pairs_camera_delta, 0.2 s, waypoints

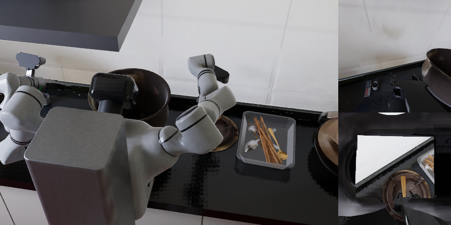R 163 32 1697, 14 62 77, 71 48 -51, 29. L -412 -107 1624, 33 -5 94, 91 28 -30, 66. Camera 1234, 0 -73 -68

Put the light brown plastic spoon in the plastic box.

R: position x=-1 y=-2 z=+1 rotation rx=+0.3 ry=-0.1 rz=-0.4 grip=+1
